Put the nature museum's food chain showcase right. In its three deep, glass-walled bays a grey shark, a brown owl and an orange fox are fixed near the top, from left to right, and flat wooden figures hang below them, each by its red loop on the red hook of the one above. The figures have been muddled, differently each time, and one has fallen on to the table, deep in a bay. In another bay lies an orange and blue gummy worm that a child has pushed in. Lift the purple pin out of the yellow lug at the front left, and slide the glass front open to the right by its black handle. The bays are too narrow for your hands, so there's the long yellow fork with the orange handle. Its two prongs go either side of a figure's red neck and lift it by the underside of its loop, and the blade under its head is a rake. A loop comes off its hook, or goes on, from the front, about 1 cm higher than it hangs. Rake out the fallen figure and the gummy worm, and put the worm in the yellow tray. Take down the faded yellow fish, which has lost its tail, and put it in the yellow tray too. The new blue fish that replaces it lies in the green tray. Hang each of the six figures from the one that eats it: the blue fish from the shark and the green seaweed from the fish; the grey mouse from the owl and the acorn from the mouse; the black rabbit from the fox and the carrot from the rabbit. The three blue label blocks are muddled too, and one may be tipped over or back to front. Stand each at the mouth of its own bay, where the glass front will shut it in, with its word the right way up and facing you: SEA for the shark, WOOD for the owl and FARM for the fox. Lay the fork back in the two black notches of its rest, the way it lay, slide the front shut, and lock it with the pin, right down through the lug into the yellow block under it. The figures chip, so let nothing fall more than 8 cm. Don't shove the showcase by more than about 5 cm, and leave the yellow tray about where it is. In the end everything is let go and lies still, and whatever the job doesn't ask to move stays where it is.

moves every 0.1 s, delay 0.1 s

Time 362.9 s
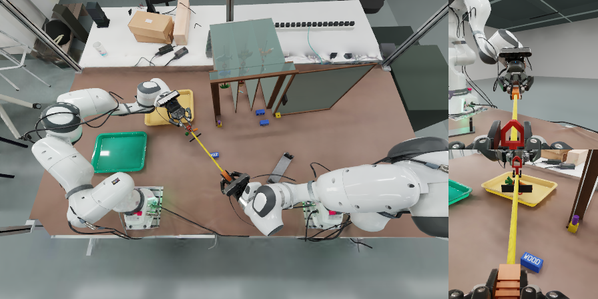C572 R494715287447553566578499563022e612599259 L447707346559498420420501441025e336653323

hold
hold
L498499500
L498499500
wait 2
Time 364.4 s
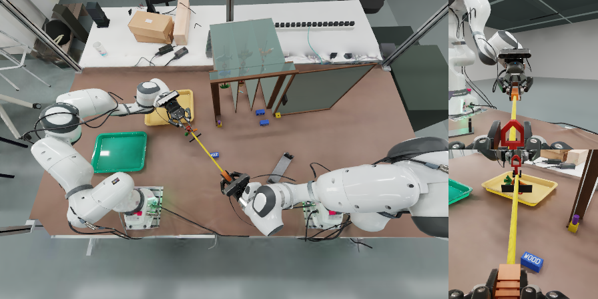C572 R494716287447553566578499563022e612599259 L447707345559497420420501441025e335653322

L502513502
L503511502
L504509502
L504508502
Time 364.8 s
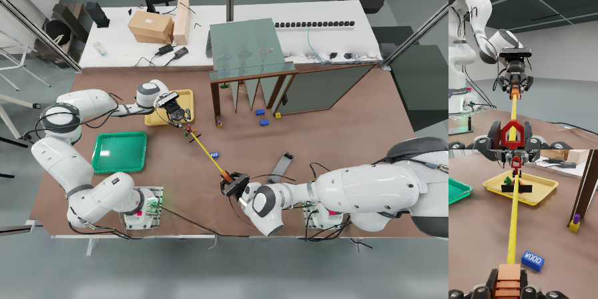C572 R494716286447553566578499563022e612599259 L446708345560497420420500440025e335654322

L504507502
L504505502
L503503502501501500522
L502501503501501500522
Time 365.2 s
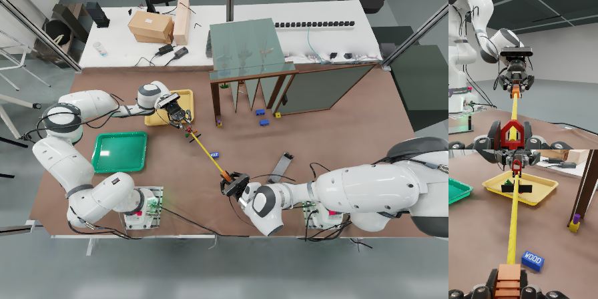C572 R494716286447553566578499563022e612599259 L447710345560496420420499440025e335655323

L500501503501500500522
L499501503501500500514
L498501502
L498501500
